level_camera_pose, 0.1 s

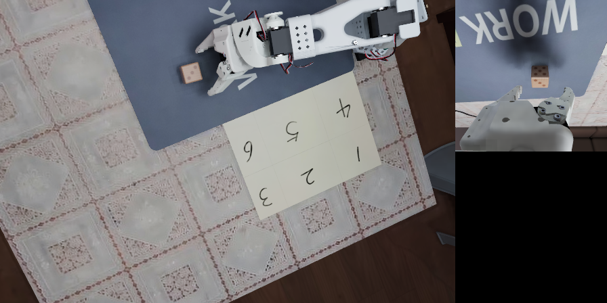R 115 678 45, -48 88 -7, 20 4 -98, 58. Camera 737, 22 97 -14, 98 -22 0
R529669261452588493520504402058

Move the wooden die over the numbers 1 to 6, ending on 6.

R527674260454589493522504402057
